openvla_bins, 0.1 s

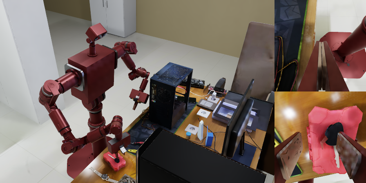R -108 399 1562, 1 84 55, -78 36 -52, 41. L -24 132 1940, -37 92 -9, -85 -30 44, 0. Base. Camera 1292, 0 -83 -56

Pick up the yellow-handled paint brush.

141 122 136 126 112 112 139 128 128 128 128 128 128 0 128 128 128
